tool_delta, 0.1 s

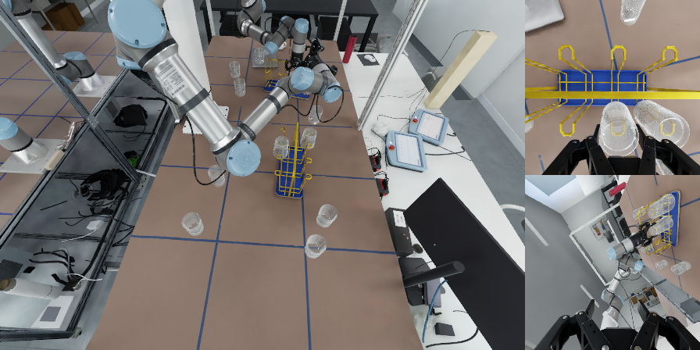R 192 497 1039, -25 -5 97, -50 86 -8, 88. L 224 837 1384, 0 100 0, 95 0 -30, 71. Camera 1004, 1 82 57, 100 -1 0

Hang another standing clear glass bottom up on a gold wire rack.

R500500500500500500499 L501498492500500499515
